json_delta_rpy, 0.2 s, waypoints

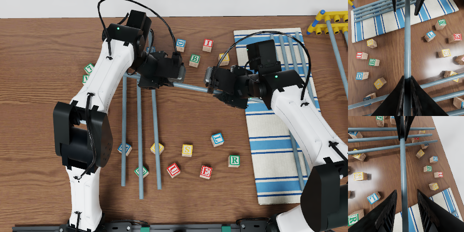R 382 -97 168, 33 51 -80, 94 -22 25, 40. L 413 38 153, -6 -58 -81, -97 22 -9, 12. Camera 17 31 925, 35 0 -94, -1 -100 0

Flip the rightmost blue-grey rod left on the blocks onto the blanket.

{"right": {"position": {"x": 1.1, "y": 7.1, "z": -13.7}, "rotation": {"roll": -0.1, "pitch": 1.7, "yaw": 0.0}, "grip": 0.40}, "left": {"position": {"x": 0.0, "y": -0.4, "z": 0.6}, "rotation": {"roll": -0.6, "pitch": -0.1, "yaw": -0.1}, "grip": 0.00}}
